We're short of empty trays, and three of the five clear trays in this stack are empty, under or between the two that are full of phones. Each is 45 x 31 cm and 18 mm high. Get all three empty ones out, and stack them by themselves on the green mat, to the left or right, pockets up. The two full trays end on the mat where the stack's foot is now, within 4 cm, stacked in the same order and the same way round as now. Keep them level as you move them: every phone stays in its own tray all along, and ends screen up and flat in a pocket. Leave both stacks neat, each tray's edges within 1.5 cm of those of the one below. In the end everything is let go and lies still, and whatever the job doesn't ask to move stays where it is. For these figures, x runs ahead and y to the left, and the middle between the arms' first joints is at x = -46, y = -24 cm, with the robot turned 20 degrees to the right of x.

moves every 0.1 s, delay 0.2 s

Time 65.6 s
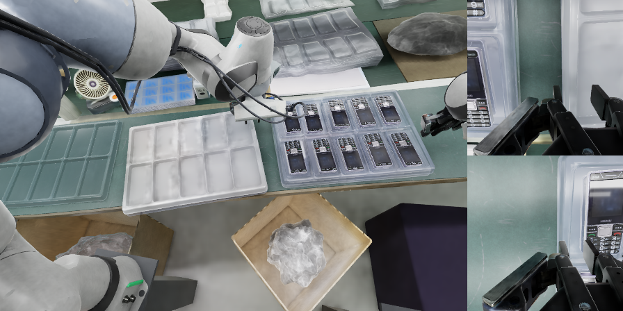C562 R629659345500600509400501495024e607523250 L497662366498600507401498489039e431532290

R502502502 L446493470496500498500
R502502502 L446493471496500498500
R502502502 L447493471497500498500
R502502502 L449493472497501498500
R502501502 L461493476498501498500
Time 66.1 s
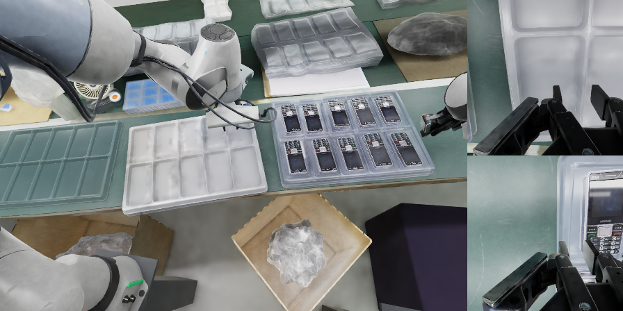C562 R629659345500600509400500495024e607523250 L479662360498600503401498487039e424525284

R502501502 L465492478
R501500503 L470493480498501498500
R501499503 L472494481498501498500
R500499503 L474494482
L479494485
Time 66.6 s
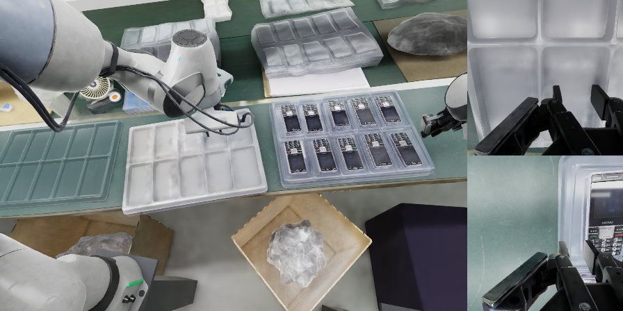C562 R630659345500600509400500495024e607523250 L468661356498600502401498486039e419522279

L482494485
L484494486
L485494486
L484494487499501498500
L484494487
